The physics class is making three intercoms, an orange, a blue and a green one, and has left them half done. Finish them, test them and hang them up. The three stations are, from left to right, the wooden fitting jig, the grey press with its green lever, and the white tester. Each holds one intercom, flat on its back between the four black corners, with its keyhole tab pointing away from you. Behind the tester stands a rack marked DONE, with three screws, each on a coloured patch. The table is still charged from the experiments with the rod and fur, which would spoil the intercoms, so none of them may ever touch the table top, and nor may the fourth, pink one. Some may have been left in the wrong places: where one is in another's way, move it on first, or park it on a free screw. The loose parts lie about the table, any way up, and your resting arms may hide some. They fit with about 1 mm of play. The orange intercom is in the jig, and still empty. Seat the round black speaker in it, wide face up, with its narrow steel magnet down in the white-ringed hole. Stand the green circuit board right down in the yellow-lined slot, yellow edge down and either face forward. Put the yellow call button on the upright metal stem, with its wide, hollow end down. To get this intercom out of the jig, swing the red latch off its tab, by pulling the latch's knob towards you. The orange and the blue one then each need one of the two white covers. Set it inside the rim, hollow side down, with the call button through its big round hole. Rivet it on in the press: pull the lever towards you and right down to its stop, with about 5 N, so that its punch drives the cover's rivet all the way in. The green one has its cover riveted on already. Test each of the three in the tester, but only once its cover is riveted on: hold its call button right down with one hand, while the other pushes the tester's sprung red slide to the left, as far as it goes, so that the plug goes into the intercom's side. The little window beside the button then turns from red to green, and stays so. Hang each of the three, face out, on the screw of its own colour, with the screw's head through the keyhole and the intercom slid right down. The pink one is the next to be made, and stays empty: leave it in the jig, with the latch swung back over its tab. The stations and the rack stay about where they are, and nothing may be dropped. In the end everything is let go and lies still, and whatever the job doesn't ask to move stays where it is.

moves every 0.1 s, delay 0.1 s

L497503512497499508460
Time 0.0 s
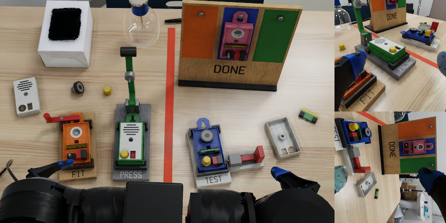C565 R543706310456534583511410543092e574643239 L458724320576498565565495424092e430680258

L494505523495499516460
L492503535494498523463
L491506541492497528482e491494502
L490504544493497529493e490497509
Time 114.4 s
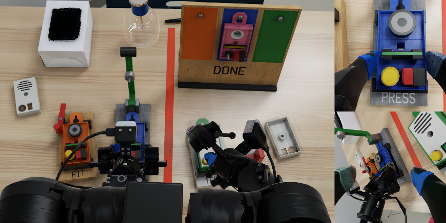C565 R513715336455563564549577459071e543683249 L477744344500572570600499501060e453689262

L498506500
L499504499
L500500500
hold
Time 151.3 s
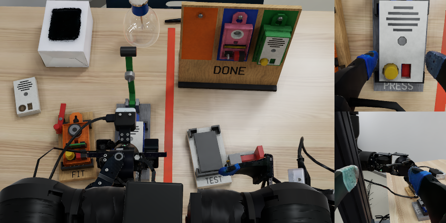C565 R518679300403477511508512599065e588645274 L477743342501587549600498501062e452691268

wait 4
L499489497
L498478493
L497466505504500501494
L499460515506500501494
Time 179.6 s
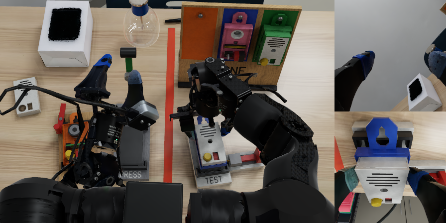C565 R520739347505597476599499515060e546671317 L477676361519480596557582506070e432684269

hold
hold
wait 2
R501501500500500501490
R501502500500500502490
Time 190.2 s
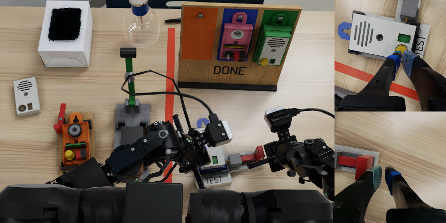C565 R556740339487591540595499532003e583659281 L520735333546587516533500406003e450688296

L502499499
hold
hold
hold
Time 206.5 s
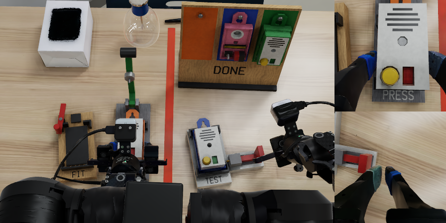C565 R557732339487591540595499532003e586654280 L477741344501572570600499500060e451689261

L500506500
L500508500
L500508500
L500508500
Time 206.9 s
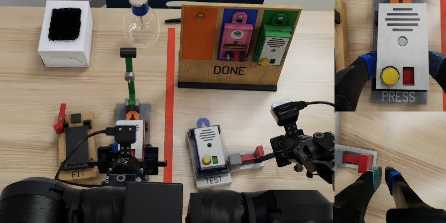C565 R557732339487591540595499532003e586654280 L477743344501572569600499500060e452689262

L500508500
L500505500
L500503500
hold
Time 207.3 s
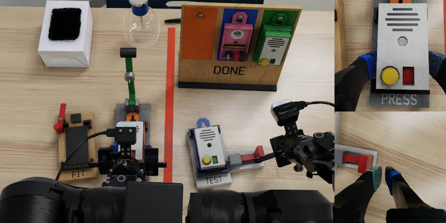C565 R557732339487591540595499532003e586654280 L477745344501572569600499500060e452689262

hold
hold
L500501499500500500514
L500501499500500500513
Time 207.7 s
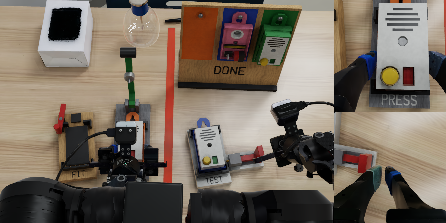C565 R557732339487591540595499532003e586654280 L477745344501572569600499500060e452689263

L500501499500500500510
L499502498
L499502498
L499501498
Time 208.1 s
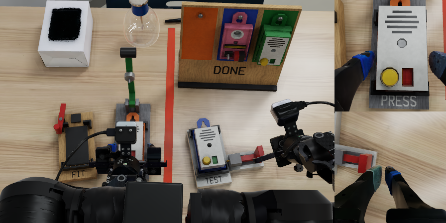C565 R557732339487591540595499532003e586654280 L477745344501571570600499500071e452689262

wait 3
L499490495
L499480490
L498466501501500500485
L499459512501500500485
L499454533505500501491
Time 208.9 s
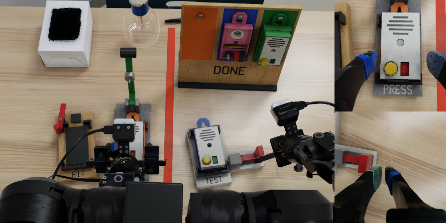C565 R557732339487591540595499532003e586654280 L477736343501572569600498500061e451689261

L500454545506500501500
L500453550506500500500
L500451551507500500500
L500451551507500500500
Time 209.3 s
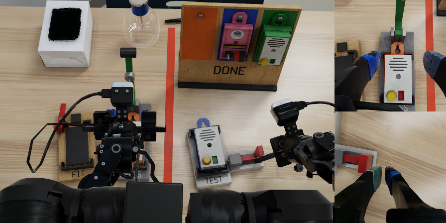C565 R557732339487591540595499532003e586654280 L476721358501570572600500500056e451691273

L500453550507500500500
L500459543506499500500
L501465536505499499500
L501479521
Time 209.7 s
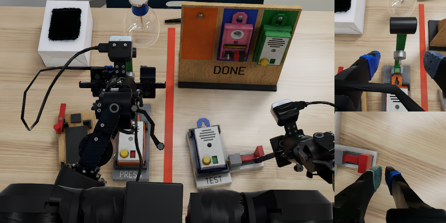C565 R557732339487591540595499532003e586654280 L476705375500565576600500500056e453690289

L501491508e497497510
Le496499503
hold
hold
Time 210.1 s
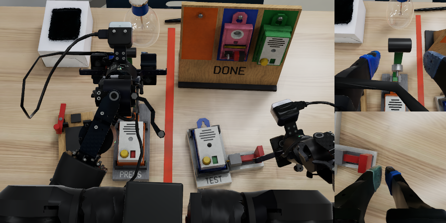C565 R557732339487591540595499532003e586654280 L477701378501563578600499500056e453689293

hold
hold
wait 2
L500504505
L500508509
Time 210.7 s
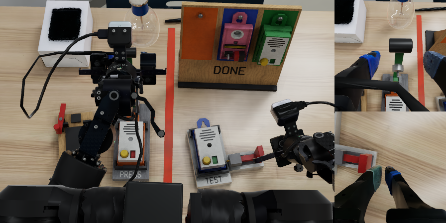C565 R557732339487591540595499532003e586654280 L477701379500563578600499500056e453689294

L500508509
L501504505
L502503505e496498505
L502503506e495498506
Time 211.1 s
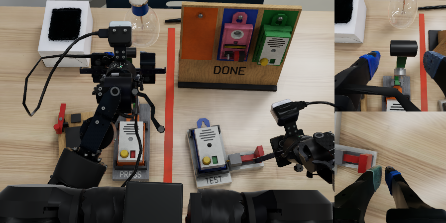C565 R557732339487591540595499532003e586654280 L476705381500564577600499501056e453689295

L499504506
L498504506
L500505506
L501503505
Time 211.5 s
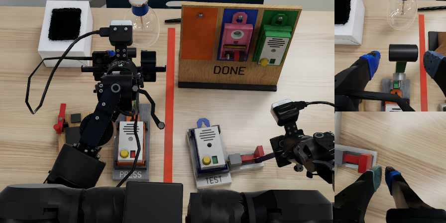C565 R557732339487591540595499532003e586654280 L476706383500564577600499501056e452688296

L502500502500501500469
L503498501500501500469
L502498501500501500482
L500498501501500500493
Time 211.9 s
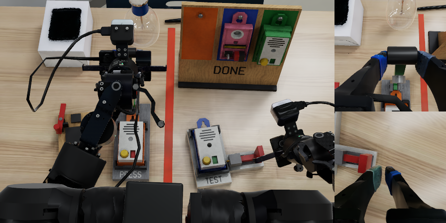C565 R557732339487591540595499532003e586654280 L477707384501564577600499499034e452688297

L500498501501500500493
L500499500500500500492
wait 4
L499497486
L498493471498500500490
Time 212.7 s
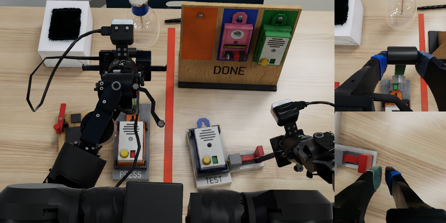C565 R557732339487591540595499532003e586654280 L477707383501564576600499500034e452688296

L499495477
L499498476498500500490
L500499468497500500490
L499499476
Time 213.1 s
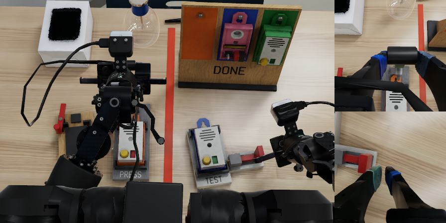C565 R557732339487591540595499532003e586654280 L477705373501567574600499500034e450689291

L499502475499500500490e501504478
L499504468498500500490e502504471
L499503477
L499507477498500500490
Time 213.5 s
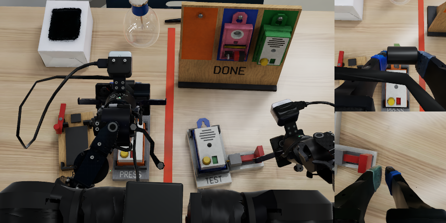C565 R557732339487591540595499532003e586654280 L477706362501569572600499500034e449691282

L500510470497500500490
L499515464495500500490e501499464
L499518465494500500490e504497464
L499512478496499500490
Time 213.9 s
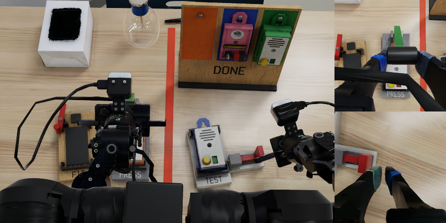C565 R557732339487591540595499532003e586654280 L477711351501573569600499499034e449691272

L500516480493500500490
L499521477491500500490
L499518481492500500490
L500522480491499500490
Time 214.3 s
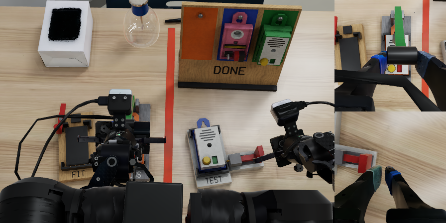C565 R557732339487591540595499532003e586654280 L477716344501577563600499499034e450690266

L500526480490499499490e504497487
L500524482491500499490e504497488
L499521488495499500490
L499518491
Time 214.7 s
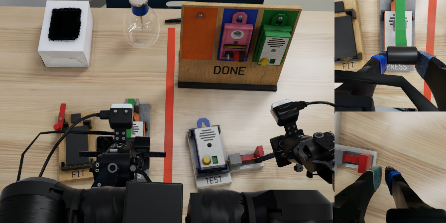C565 R557732339487591540595499532003e586654280 L477724337501584554600499499034e450689262

L499518492
L499511496
L500509497
L501508498
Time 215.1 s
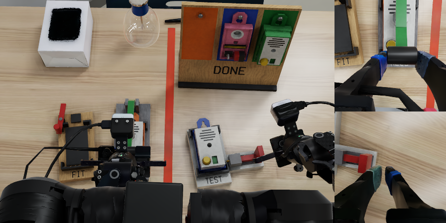C565 R557732339487591540595499532003e586654280 L477730334501585553600499500034e450688259

L501508498
L501504499
L500506499
L500508499
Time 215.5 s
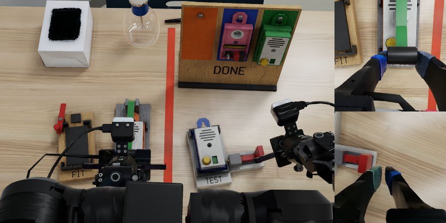C565 R557732339487591540595499532003e586654280 L477732333501584554600500500034e450687258

L500509499
L500507500
L500504500
hold
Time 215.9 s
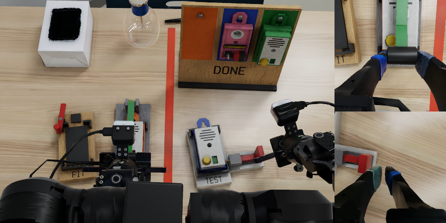C565 R557732339487591540595499532003e586654280 L477734333500585553600500500034e450687257

hold
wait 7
L500503501
L500504500
L500504501
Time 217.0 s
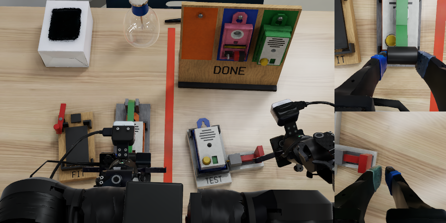C565 R557732339487591540595499532003e586654280 L477735333500584554600500500034e450687257

L499504500
L499504500
L499504500
L499504500
L499504500
L499504500
L499504500
L499504500
L499504500
L499495502
L499486505
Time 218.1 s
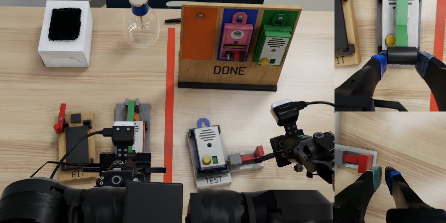C565 R557732339487591540595499532003e586654280 L477735333500584554600500500034e450687257

L500478509
L500474511
L501467518505500499490
L501461524509500500490
